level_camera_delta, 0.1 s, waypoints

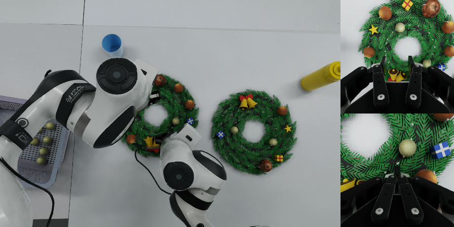R 17 834 51, -3 94 35, 100 1 6, 0. L -89 703 130, -1 100 3, 96 0 28, 44. Camera 867, 1 99 15, 100 -1 0

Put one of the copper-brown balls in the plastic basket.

R506514500499501499501 L584529516497501500499
